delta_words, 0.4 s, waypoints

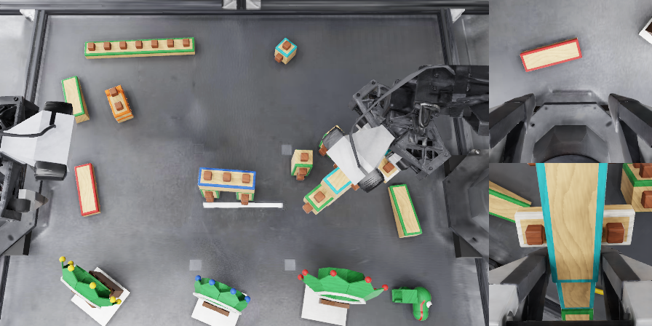R 221 666 227, 6 100 2, -63 2 78, 31. L -277 593 157, 13 99 -1, -1 -1 -100, 56. Camera 806, 0 96 29, 100 0 0

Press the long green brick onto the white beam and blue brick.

R left 6 up 5 tipleft 1 close 31 L open 1
